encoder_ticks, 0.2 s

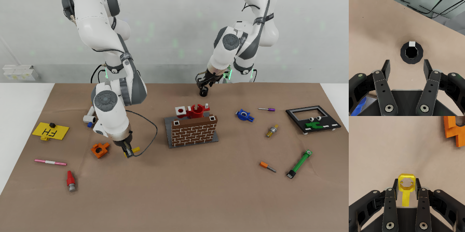R joints 9 26 6 -97 -1 123 77, 645 -233 72, -1 1 -100, -88 -48 1, 34. L joints -26 -20 -17 -152 -25 124 133, 258 134 83, -25 -14 -96, -43 90 -2, 60. Camera 1058 -40 876, -60 1 -80, 0 100 1
2146,2349,2113,949,2032,3448,2928,34,1751,1826,1859,324,1760,3463,3566,60

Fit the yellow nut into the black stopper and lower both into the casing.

2122,2228,2140,869,2186,3416,2932,0,1792,1716,1946,343,1679,3357,3501,34
